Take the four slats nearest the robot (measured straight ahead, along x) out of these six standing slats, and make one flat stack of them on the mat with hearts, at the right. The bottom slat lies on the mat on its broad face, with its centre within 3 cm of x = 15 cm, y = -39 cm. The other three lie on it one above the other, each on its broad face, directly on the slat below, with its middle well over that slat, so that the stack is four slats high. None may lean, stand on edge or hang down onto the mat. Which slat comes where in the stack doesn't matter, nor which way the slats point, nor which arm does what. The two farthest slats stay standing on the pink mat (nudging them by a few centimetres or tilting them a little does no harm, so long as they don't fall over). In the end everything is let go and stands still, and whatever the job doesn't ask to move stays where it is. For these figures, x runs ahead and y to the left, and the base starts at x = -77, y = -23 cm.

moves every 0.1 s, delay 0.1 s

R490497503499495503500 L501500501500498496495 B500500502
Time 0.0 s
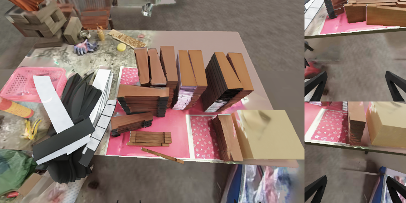C564 R604676210511552585599485496099e606653092 L469683209495558582599513497100e459655093

R480494506497490505500 L504500501499495491495
R472488510497486507500 L504500501499492486488
R468479516498483508500 L510499503499491483491
R467475519497481509500 L511498505499490481485
R462478519496479510500 L510495508500489479490
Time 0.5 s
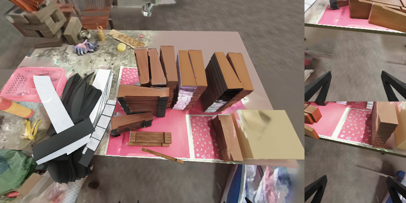C564 R588674212483558580598501520099e608652097 L470684208498561579599493507083e463656093

R461482519495479510500 L509495508500488478484
R460487518493478510500 L510495507500488478489
R461488518493479510500 L510496507499489478484
R462488519493480510500 L510496507499489478490e515500510
R465490517493481510500 L509497507499489481486e511499509
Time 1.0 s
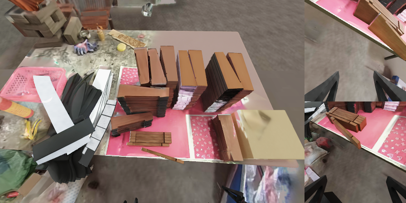C564 R564665219441557557578524558099e609646116 L472683210506562578586457528056e474657095

R464492516493483509500 L509498506499492484492
R467495513494486508500 L512497506500493485490
R469496510495488508500 L509498506500494487495
R484500507496494504500 L509499504500497492500e502499504
R496502505497499501500 L505500503e497500503
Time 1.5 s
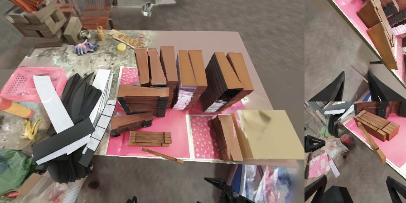C564 R548660224421551534556538574099e607637134 L473682211511562578567438540039e479657098

L507499502
R498498502
R498497502
R498497502
R498498502
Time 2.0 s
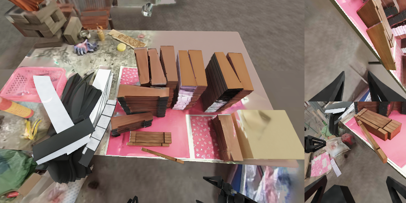C564 R548661225420551532555539573099e606636136 L475682212511562578566437541039e479657098

R498497502
R498497501
R499498501
hold
hold
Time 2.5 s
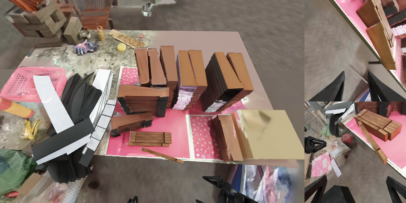C564 R548661225420551532555540574099e606635136 L475682212511562578566437540039e479657098

L501500502499499499500e500500503
L504500504498497497500e501499506
L510498508497496495500e503498512
L515497511495494493500e506497518
L522497513493493491500e508496522
L529496513492493490500e510494525
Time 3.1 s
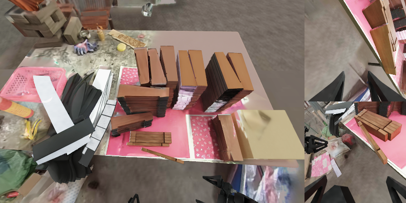C564 R548661225420551532555540574099e606635136 L476683214508567573558437552039e479656103

L537496511491492489500e513493527
L542496508490493488500e515492527
L543494506489494489500e515491527
L541493503488494491500e515490527
L542492501489496492500e514490525
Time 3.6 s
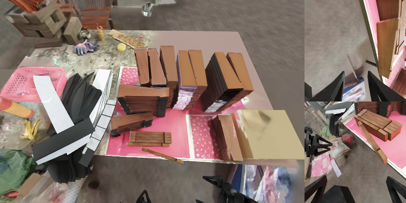C564 R548661225420551532555540574099e606635136 L488683216508580559537442573039e482653115

L540492499490497492500e514490522
L533493497491497494500e512492518
L528493497493498495500e510493514
L521494499496500497500e509495508
L516497501e508498503
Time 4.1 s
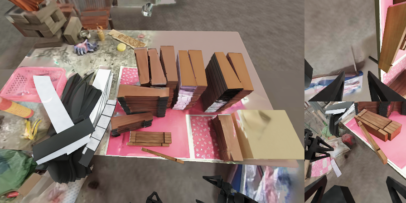C564 R548660225420551532555540574099e606635137 L500680214511588546526453584039e485649124

L513499500
L511499500
L511498500
L510498500
L510498500
L508498500
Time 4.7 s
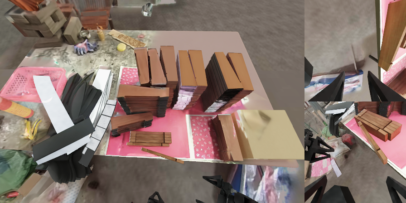C564 R548660225420551532555540574099e606635137 L502680214512589545526454585039e486648125

L505499500
L502499501
hold
hold
B505500500
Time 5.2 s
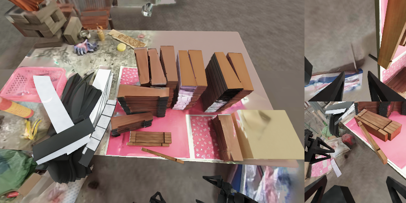C564 R548660225420551532555540574099e606635137 L503679214513588545526453585039e487648125

B510501500
B514501500
B518501500
B519501500
B520502500
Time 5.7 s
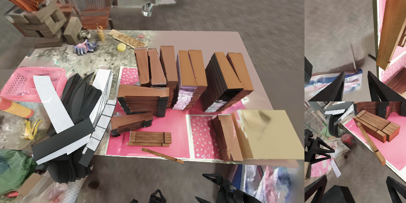C564 R548660228420551532555540574099e606635139 L503679217513588545526453585039e487648128

B520502500
B520502500
B520502500
B520502500
B520502500
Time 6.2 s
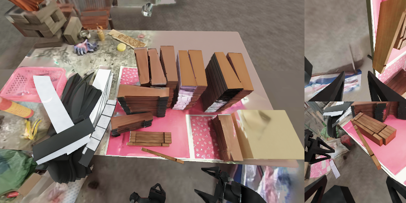C564 R548660234420551532555540574099e606635145 L503680223513588545526453585039e487648134

B520502500
B520502500
B520502500
B520502500
B520502500
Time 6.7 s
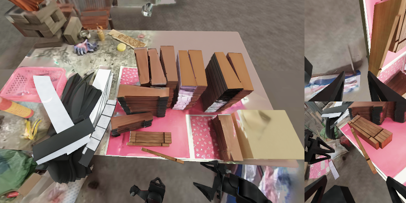C564 R547660240420551532555540574099e605635151 L503680229513588545526453585039e487648140

B519502500
B519501500
B519501500
B520501500
B520502500
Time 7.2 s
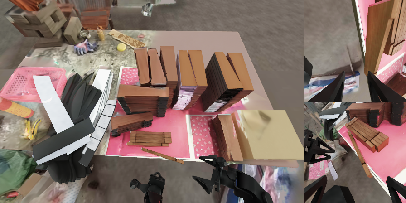C564 R547660246420551532555540574099e605635157 L503680235513588545526453585039e487648146

B520502500
B520502500
B520502500
B520502500
B520502500
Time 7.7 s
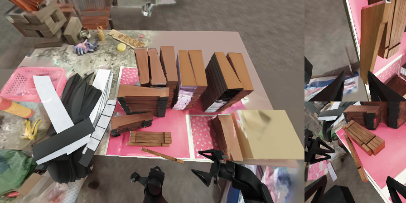C564 R547660252420551532555540574099e605635163 L503679241513588545526453585039e487648152

B520502500
B520502500
B520502500
B520502500
B520502500
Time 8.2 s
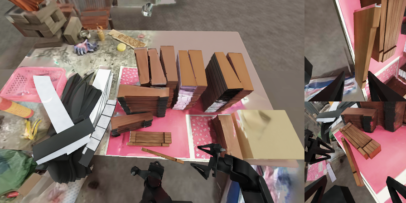C564 R547660258420551532555540574099e605635169 L502679247513588545526453585039e486648158

B519502500
B519501500
B519501500
B520501500
B520502500
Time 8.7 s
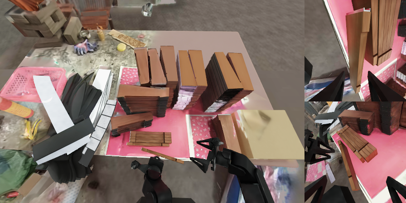C564 R547660264420551532555540574099e605635175 L502679253513588545526453585039e486648164

B515502500
B510502500
B506501500
hold
hold
